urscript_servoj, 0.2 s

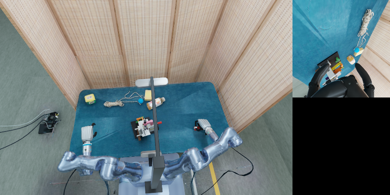R joints 27 -62 -7 -85 105 -54 197, 344 -396 80, 0 70 -71, 100 0 0, 9, tips -27 101 104, -49 109 129, -52 87 95, -55 85 65, -70 83 53. L joints -15 -72 11 -93 74 107 9, 332 409 206, 53 -50 -69, 82 7 57, 51, tips 25 94 124, 45 132 141, 38 76 82, 48 74 63, 62 70 51. Camera -181 36 1406, 54 -2 -84, -6 -100 -1
servoj([0.4669, -1.0857, -0.1263, -1.4865, 1.8308, -0.9392, 3.4393]) # right
rq_move(231) # right
set_thumb([-0.027, 0.101, 0.104]) # right
set_index([-0.049, 0.109, 0.129]) # right
set_middle([-0.052, 0.087, 0.095]) # right
set_ring([-0.055, 0.085, 0.065]) # right
set_little([-0.070, 0.083, 0.053]) # right
servoj([-0.2572, -1.2613, 0.1945, -1.6247, 1.2842, 1.8611, 0.1623]) # left
rq_move(119) # left
set_thumb([0.025, 0.094, 0.124]) # left
set_index([0.045, 0.132, 0.141]) # left
set_middle([0.038, 0.076, 0.082]) # left
set_ring([0.048, 0.074, 0.063]) # left
set_little([0.062, 0.070, 0.051]) # left

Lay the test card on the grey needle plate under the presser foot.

servoj([0.4970, -1.0466, -0.1534, -1.5353, 1.7352, -0.9393, 3.4384]) # right
rq_move(255) # right
rq_move(115) # left
set_thumb([0.024, 0.095, 0.124]) # left
set_index([0.045, 0.132, 0.140]) # left
